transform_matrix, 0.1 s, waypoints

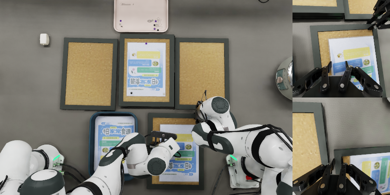R 223 -275 24, -10 5 -99, -99 6 11, 27. L 78 -104 34, 15 -18 -97, -12 -98 16, 55. Camera 209 -1 1267, 9 0 -100, 0 -100 0
right matrix: -0.065 -0.992 -0.105 0.223 -0.997 0.060 0.050 -0.275 -0.044 0.108 -0.993 0.024; gripper: 0.027
left matrix: 0.981 -0.125 0.150 0.078 -0.098 -0.979 -0.177 -0.104 0.169 0.159 -0.973 0.034; gripper: 0.055

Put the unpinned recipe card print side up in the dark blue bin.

right matrix: -0.067 -0.992 -0.106 0.221 -0.997 0.061 0.055 -0.272 -0.048 0.109 -0.993 0.024; gripper: 0.000
left matrix: 0.971 -0.091 0.220 0.082 -0.018 -0.950 -0.311 -0.118 0.237 0.298 -0.924 0.070
